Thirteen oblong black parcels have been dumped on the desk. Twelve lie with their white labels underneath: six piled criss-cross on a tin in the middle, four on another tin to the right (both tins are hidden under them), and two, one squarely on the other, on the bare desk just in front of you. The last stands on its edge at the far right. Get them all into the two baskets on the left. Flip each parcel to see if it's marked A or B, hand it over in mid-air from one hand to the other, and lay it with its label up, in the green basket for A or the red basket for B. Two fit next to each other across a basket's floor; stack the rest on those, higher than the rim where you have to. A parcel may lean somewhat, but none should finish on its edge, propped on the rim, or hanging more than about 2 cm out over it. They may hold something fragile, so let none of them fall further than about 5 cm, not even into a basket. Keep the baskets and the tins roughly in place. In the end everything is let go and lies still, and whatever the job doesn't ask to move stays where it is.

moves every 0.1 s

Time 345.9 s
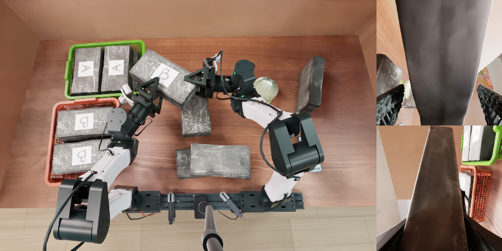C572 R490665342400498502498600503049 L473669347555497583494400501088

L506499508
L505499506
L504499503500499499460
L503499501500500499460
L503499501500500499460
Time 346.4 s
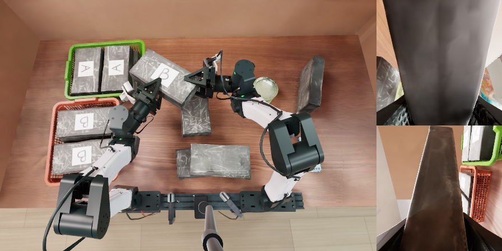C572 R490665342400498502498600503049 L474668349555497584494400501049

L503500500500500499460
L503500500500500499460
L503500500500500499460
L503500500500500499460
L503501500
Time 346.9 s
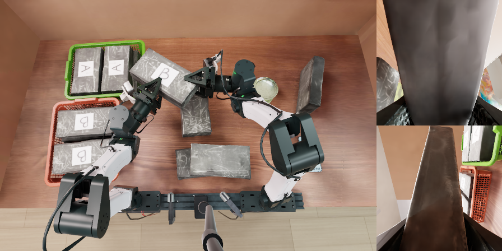C572 R490665343400498503498600503049 L474668349554497584493400500048

L502501499
L502501499
L502501499
L502501499
L501501499
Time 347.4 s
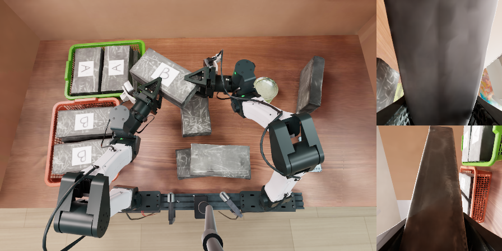C572 R490665343400498503498600503049 L474668349554496584493400500048

hold
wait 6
R499501500499500500540
R499501500499500500540
R500501500499500500531
R503502503 L497499500
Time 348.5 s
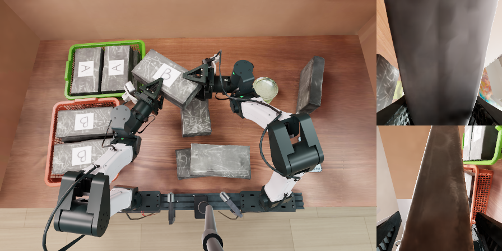C572 R489665342400498502498600503087 L475669349555497583492400502048

R503502503 L496498500
R503502503 L496499500
R503502503 L497499500
R513502502 L494499502
R524502500 L490499505
R536505499499501498500 L485499507
R542508495499501497500 L483500509
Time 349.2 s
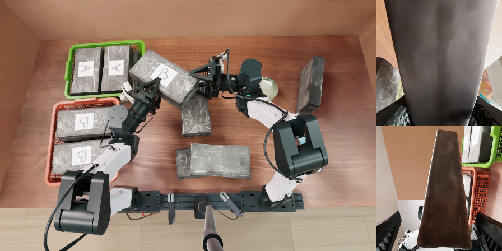C572 R496664343400499505499600503088 L472670350554498584492400503048

R541513492501501495500 L479499505500498502490
R539517490503502493500 L476498501500496502490
R537517489507503492500 L471497494500494503490
R536515490512503491500 L467495487502493503490
R537515491514503491500 L465499483501492504490
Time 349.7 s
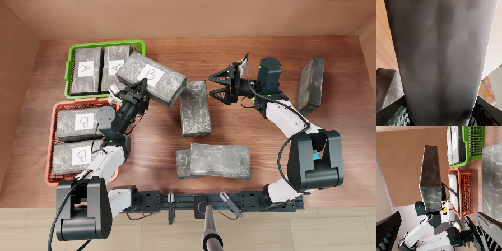C572 R512670341401510511510599495088 L459671349547501588494400504048

R537514493517503490500 L466507481498492503490
R539512495519503490500 L467509481497492503490
R540509498521504489500 L467508481497492503490
R528502502521502491500 L478505487499495503490
R529503502519503489500 L482504488499496503490
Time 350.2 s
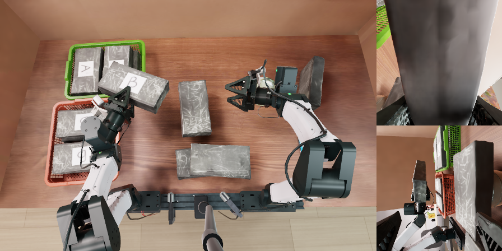C572 R526676337404522519522597501088 L445673343536506593496400508048

R534507501516504488500 L481506487498496502490
R537509501515505488500 L479506486498496502490
R539510502516505486500 L479506487499496502490
R540511500515505485500 L480507487498496502490
R542511500514506485500 L480508486497496502490
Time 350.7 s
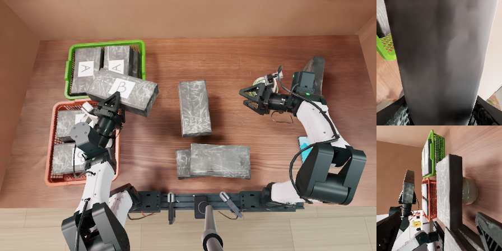C572 R541681335411534530538592507088 L435676339528509595496401511048

R543512500514506484500 L479507486498495503490
R543514498512506484500 L479506486498495503490
R541515496510506484500 L480508486498496502490
R540517494508507484500 L479508486498496502490
R540520492507507484500 L478508485497496502490
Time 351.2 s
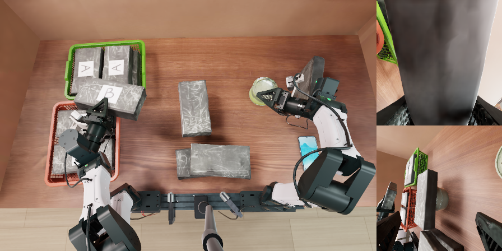C572 R558684336423546545557581515088 L424678335519514597496401514048

R536522490504507486500 L481507486497496502490
R537523490504507486500 L480504487498496503490
R538523490505508485500 L478503487499496503490
R532520491504507487500 L480501489499497503490
R533521490503507487500 L479501489499497503490
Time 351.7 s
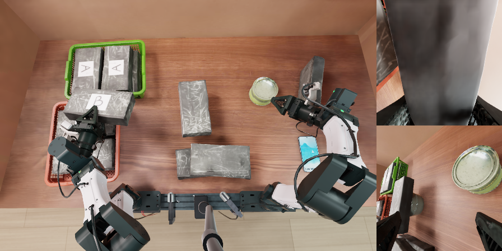C572 R574689334440555558573567513088 L414682329510519598495402519048

R535522489504508485500 L475500488499496503490
R529520489502507488500 L479498491499497503490
R529520489502508488500 L476496491499496503490
R533521490504510486500 L471494490499496504490
R537523488504512484500 L464494488499494505490
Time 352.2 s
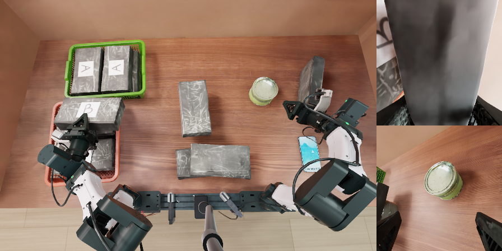C572 R588693333461558571587548509088 L403686323500524597492403524048

R536524486503513484500 L463495487499494505490
R533524487503513483500 L466495489499495505490
R529524487502513485500 L470495490499496504490
R519522488499510491500 L480493494500498504490
R516521488499510492500 L489491498501501504490
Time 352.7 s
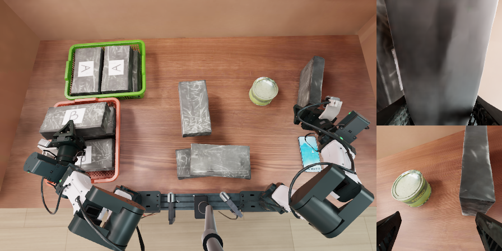C572 R601698332486556581597525499088 L391688318491528596491404527048

R516519490500510491500 L495490501502502503490
R515519489500510492500 L496490502502502503490
R510518489497508497500 L496490502502502502490
R508518489498508497500 L496490502
R508515491500508495500 L496492502
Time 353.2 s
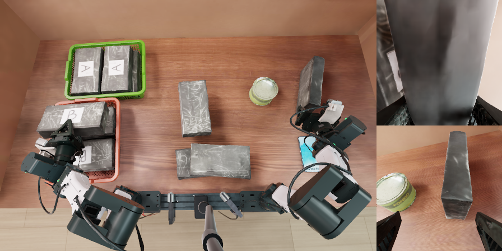C572 R607699331502552585599511492088 L390686319492526596494404526048

R508517490500509495500 L498496501
R508518490499509496500
R507518490499510495500
R507519491500511493500
R504520491498509496500
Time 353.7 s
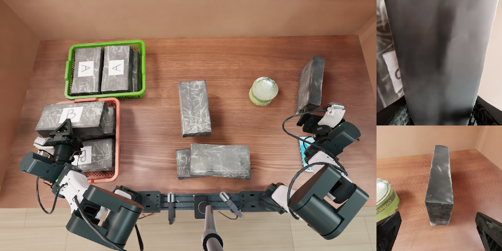C572 R612698331519543588598496481088 L390686319492526596494403525048

R499523492495506501500
R497523492494504504500
R495521494495502505500
R494520494495501505500
R494520495495501505500
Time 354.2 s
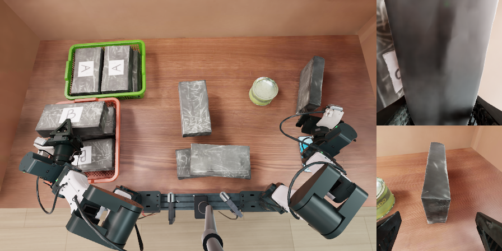C572 R612701329522545587597496478088 L390686319492526596494403525048

R495516496496501504500
R497510497498501503500
R498505498
R499502500
hold
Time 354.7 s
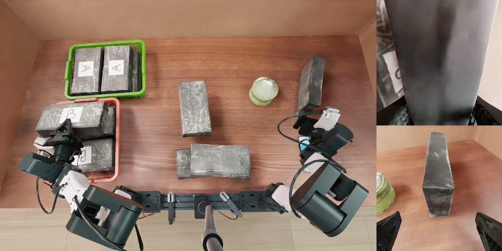C572 R611704328521548585597498477088 L390686319492526596494403525048

hold
hold
hold
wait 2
R502503508 L499508506500499501490
R504507516500499499500 L498516511500498501490
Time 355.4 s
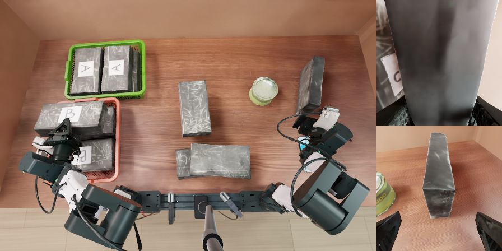C572 R610706330520548586597498478088 L388685320491524597498403524048

R507511524 L500524511499497499490
R512506532502499499500 L506533508497498494490
R514502534503500498500 L509533502495498492490
R513502532 L510528499495498493490
R511502528 L510518499494499495525
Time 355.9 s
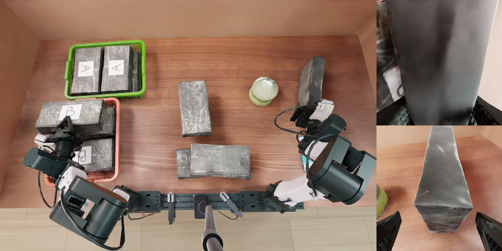C572 R612712340518549585598499480088 L387690323489525596497403525049

R512500526 L510515499492499495525
R512499524 L509510500488500497537
R511499524 L504499501487500502518
R509497520 L499494500486500506508
R508496517 L499500496484500506500
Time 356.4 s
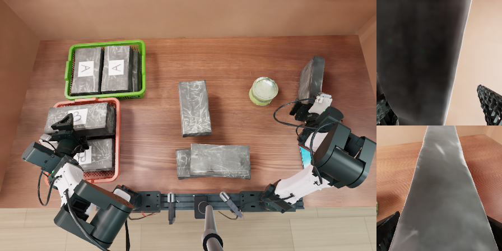C572 R614716347519549585598499479088 L390695321493544590487410543088

R508494512503500498460 L499504493484500506500
R507492510503500498460 L498504492484501507500
R506492507502500499460 L498502490487501507500
R506492507502500499460 L499500490490501507500
R506492507502500499460 L500499489494501506500
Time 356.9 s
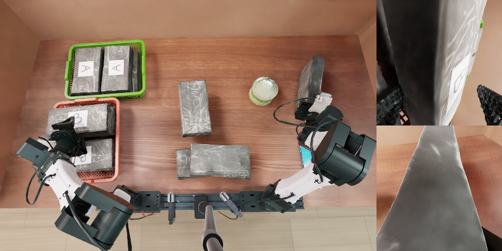C572 R615716348519548585598498479048 L391697317494559580489420558088

R506492507502500499460 L500498488496500505500
R505491506502500499460 L500495486498500505500
R504491504 L500494482498500504500
R503485503 L501484480499500503500
R502479502 L502475480500501503500
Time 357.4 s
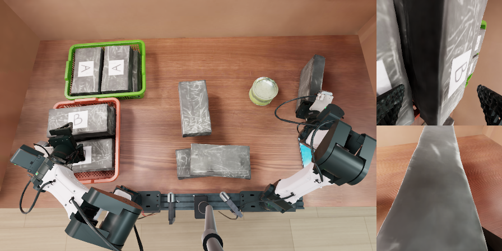C572 R616716349519550585598499479048 L391694310493562578488422561088

R502468502503500498490 L502465484502502504500
R502461502504500498490 L502460487502503505500
R503464504505500497490 L502473493502503504500
R504470505506500496490 L501487498501503504500
R503479504505500497490 L504500500
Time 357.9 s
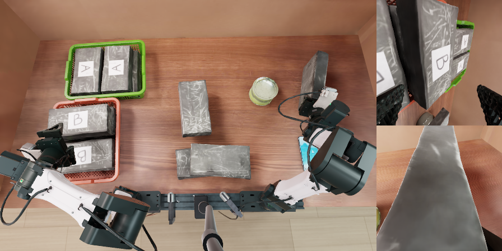C572 R616709349519550585598499479048 L390682306492560579492420560088

R502484502503500498490 L504503499
R502484502503500498490 L504503499
R502483502504500498490 L504503499
R502484503504500497490 L503502500
R501489502503500498490 L503502500
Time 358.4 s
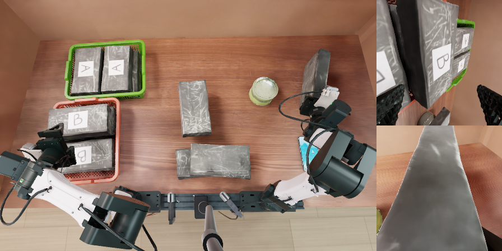C572 R616707349520548585598498479048 L391682306492561579493421560088

R501494501 L502502500
R501498501 L502502500
L502502500
L502502500
L502502500
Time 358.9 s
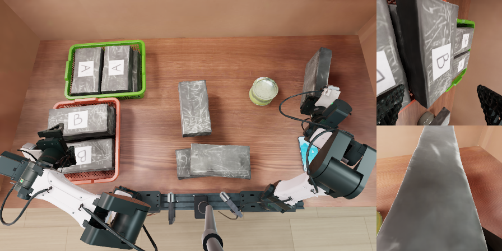C572 R616706350520547586598498479048 L391682306492561579493420560088

L501503499
L501503499
L501503499
R488492499500496497490 L510499502501503502500
R475483498500492494490 L519496504502506505500
R472482497500491493490 L521495504502507506500
R465484495500489491490 L523495505502509507500
R461493490497488491490 L524496505502510507500
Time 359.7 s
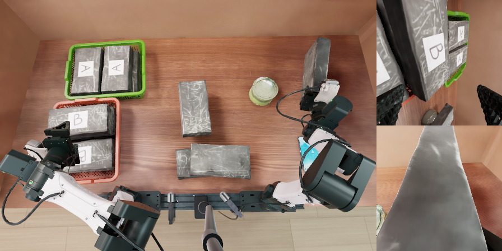C572 R609695351517541590599490486048 L397679307493558581504419558088

R455497488496487491490 L527495506502511507500
R468501490496490493490 L519497504501508505500
R468501490497490492490 L519497504501508505500
R464503489497490491490 L522497505502509506500
R457500489497487490490 L525496505502510508500
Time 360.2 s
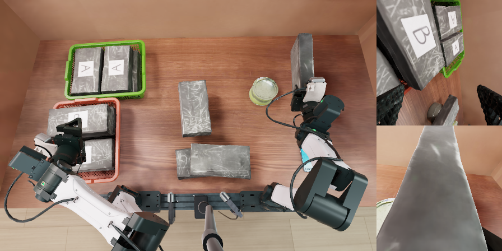C572 R595688350508538592598479500048 L406675309497554584519418554088

R456499489498487488490 L526495505502510509500
R457500489498487487490 L525495505502510509500
R460504489498488488490 L522497505502509509500
R461506489498489488490 L520498505501509509500
R460508488498489487490 L520497505502509510500
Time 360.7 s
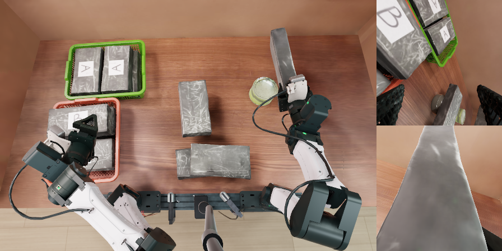C572 R578680349496533594592465516048 L418671311505549587537418544088

R463510488498490488490 L517497504502508510500
R464510489499489487490 L517497504502507511500
R463511489499489486490 L518497505502508511500
R466513490499490487490 L515499505502506510500
R465513490500490486490 L514499505502506510500
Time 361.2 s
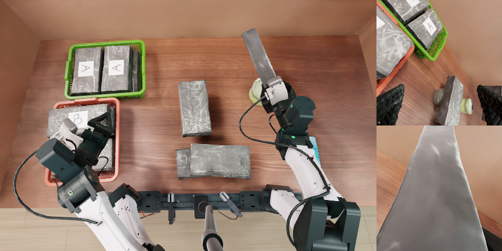C572 R562676347484529595582450529048 L429666313511544589555422531088

R464514490500490485490 L515498505502507511500
R468514490500491487490 L512499504502505510500
R468512491502491486490 L511498504503505512500
R466512491503490485490 L512498505504506513500
R470514491502491487490 L510499505503505511500
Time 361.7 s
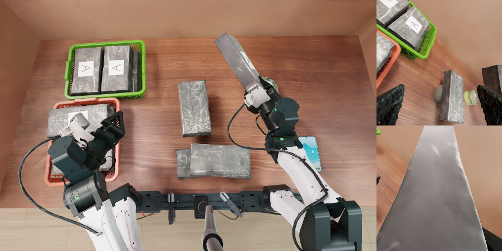C572 R546673346473524593568436536048 L437662314517539590568429518088

R469516491502491486490 L510499505503505511500
R466516492503491485490 L511498505504506513500
R471519493502492486490 L509499505504504511500
R470521494502491485490 L508499505504504512500
R468520495504491485490 L509499506505505513500
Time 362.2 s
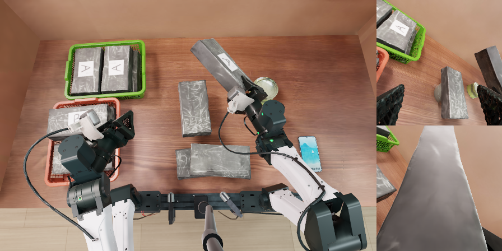C572 R532671344462518591552423537048 L445660315523535591578438504088

R472519495503492487490 L506499505504504512500
R470518495504491486490 L507500505505504513500
R467515495506490485490 L509499505507506514500
R471514496504492486490 L506499505505504512500
R469510497506491486490 L506500505506505512500
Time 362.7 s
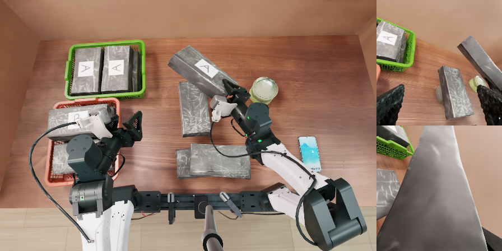C572 R519673342452517586535414537048 L450657316529531591586450489088

R465504499510490486490 L508498506507506514500
R472503500508492489490 L506501505505504511500
R470504499509491488490 L506501504506505513500
R465503498511489487490 L506500505508506514500
R459501497514487486490 L507499505510508516500
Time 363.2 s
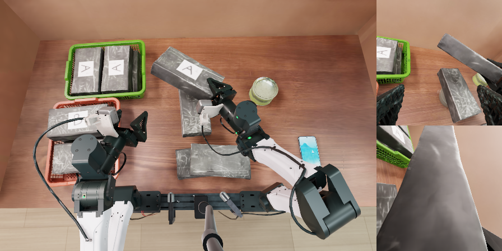C572 R506670342443510581520406526048 L455655318534526591591465476088

R461502496514487486490 L507500504510508515500
R470505496511489488490 L507502503507507512500
R474506497510490489490 L507502502506507511500
R477506497509490490490 L506501502506506510500
R478505497508491491490 L505502502506506509500
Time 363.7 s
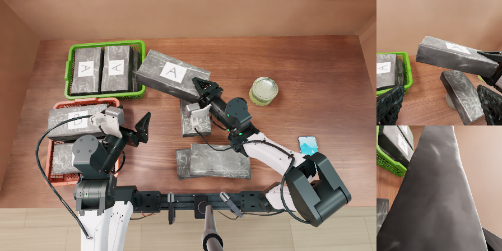C572 R496667342434505575506401513048 L457654318538521590592482466088

R480506496507491492490 L505502501505505508500
R484507496505493494490 L504503501504504506500
R485508497505494494490 L502502501504504506500
R485508497505494494490 L502502502504504505500
R485508497505493494490 L502502502504504506500
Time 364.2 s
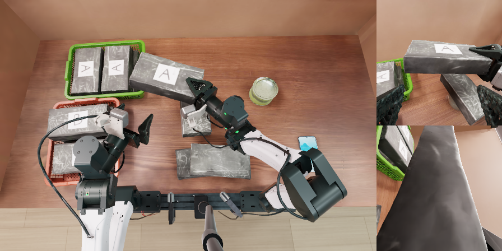C572 R492666342429503570500400504048 L459653318542519589591491459088

R485508497505493494490 L501503502504503506500
R486508497504494495490 L500503502503502505500
R489509498502495496490 L499504502502501503500
R492510498501496497490 L498503502
R494510499500497497490 L497503502
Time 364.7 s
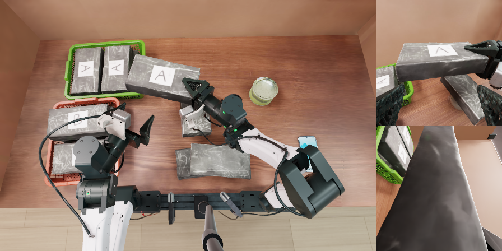C572 R490665341426501567498400498048 L460653318544518588589497455088

R495511499499498497490 L497502502
R495511500499499497490 L497502502
R496510500 L498503502
R497507499 L499502502
R499503499 L499502501
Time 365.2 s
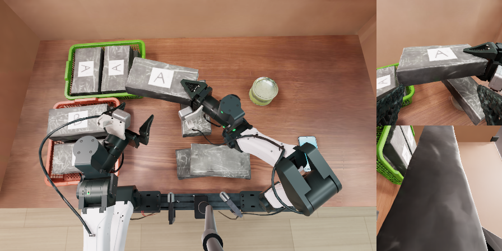C572 R489667341425502566495400498048 L459654318544517588590497456088

hold
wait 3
L500500501509504521500
L500500501519508542500
L500500501527511559500
L500500500531512568500
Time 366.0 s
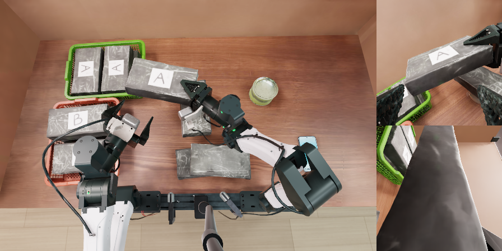C572 R488668341425503566495400499048 L459654319544518588580538453088

L500501500532513572500
L500500500533513574500
L500506508529511557500
L500513515524510540500
L501524521518509526500
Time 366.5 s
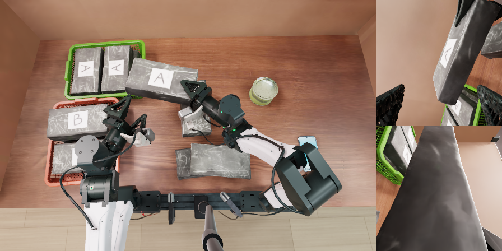C572 R488668341425503566495400499048 L458654323543513589524594475088

L502529523515510520500
L504529522513511516500
L505528520511510513500
L508524518508509510500
L510520518506507508500
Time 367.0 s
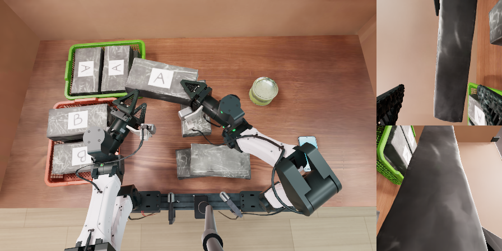C572 R488668341425503566495400499048 L459663333550503586504600494088

L513513520503505505500
L515508519501503502500
L514502516
L510495516
L508490516
